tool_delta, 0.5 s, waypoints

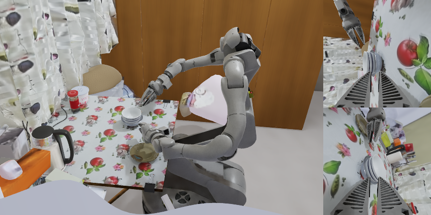R -114 1162 1752, -60 35 -72, -51 -86 2, 21. L -120 1177 1525, -39 35 86, 15 94 -31, 20. Camera 1251, 0 56 83, 100 0 0

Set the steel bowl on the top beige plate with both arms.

R484465513497509450501 L497513541504504503501
